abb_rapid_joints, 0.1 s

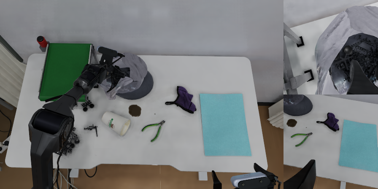R joints 2 -1 -25 4 70 -9, 90 -286 355, 75 9 -66, 16 -99 5, 125. L joints -17 127 -93 -1 24 0, 524 122 203, 51 -19 -84, -32 -95 2, 27. Camera 43 -4 1116, 37 0 -93, 0 -100 -1
T_ROB_R: MoveAbsJ [1.7,-1.0,-24.8,4.5,69.6,-8.7], vmax, fine, tool0;
T_ROB_R: g_MoveTo 124.8;
T_ROB_L: MoveAbsJ [-16.6,126.8,-92.7,-0.5,23.6,0.4], vmax, fine, tool0;
T_ROB_L: g_MoveTo 27.2;

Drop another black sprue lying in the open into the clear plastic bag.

T_ROB_L: MoveAbsJ [-16.5,126.4,-91.6,-0.2,22.9,0.0], vmax, fine, tool0;
T_ROB_L: g_MoveTo 28.0;
